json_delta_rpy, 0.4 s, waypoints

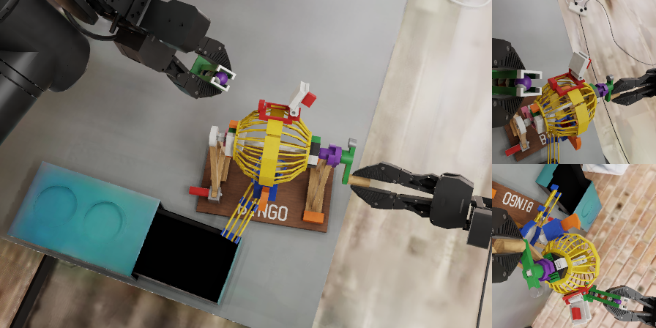R 417 -155 177, 33 90 -29, 85 -15 50, 17. L 537 83 322, 4 -52 -86, -82 47 -32, 28. Camera 154 42 1013, 33 0 -94, -1 -100 0

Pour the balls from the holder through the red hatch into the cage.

{"right": {"position": {"x": 0.2, "y": -0.1, "z": 0.2}, "rotation": {"roll": 0.0, "pitch": 0.0, "yaw": -0.1}, "grip": 0.10}, "left": {"position": {"x": 0.2, "y": -9.8, "z": 22.9}, "rotation": {"roll": 1.5, "pitch": -3.3, "yaw": -1.1}, "grip": 0.00}}
